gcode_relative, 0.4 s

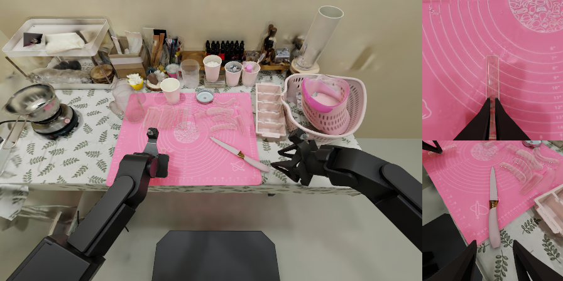R 440 -167 107, 41 60 -69, 82 -57 -1, 44. L 464 196 17, 44 -3 -90, -8 -100 -1, 5. Base. Camera 219 24 594, 50 0 -87, 0 -100 0

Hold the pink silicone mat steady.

T1 G91 G1 X0.0 Y-0.3 Z0.3 A0.0 B0.0 C0.0 S44.8
T2 G91 G1 X-3.8 Y4.0 Z-2.3 A-0.3 B-0.7 C-0.1 S1.1
